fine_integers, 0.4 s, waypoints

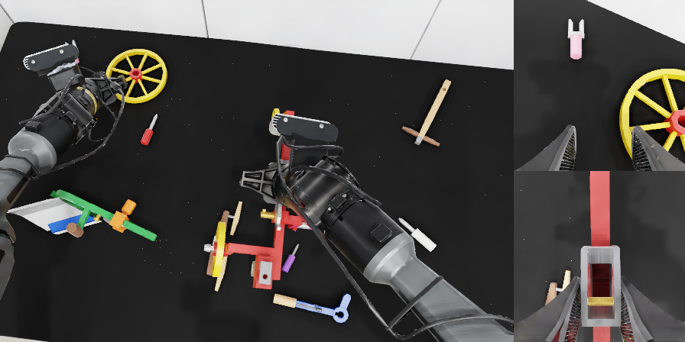R 347 -28 136, 39 16 -91, 0 -98 -18, 23. L 528 330 53, 66 21 -72, 42 -90 11, 38. Camera 103 -8 800, 36 3 -93, 9 -100 0
34693,-2767,13564,-29089,546,-5861,2294,52784,33024,5278,-27823,-6759,-11487,3791

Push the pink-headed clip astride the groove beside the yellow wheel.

34696,-2765,13567,-29087,546,-5863,0,58600,38087,5169,-26604,-6665,-11036,3804
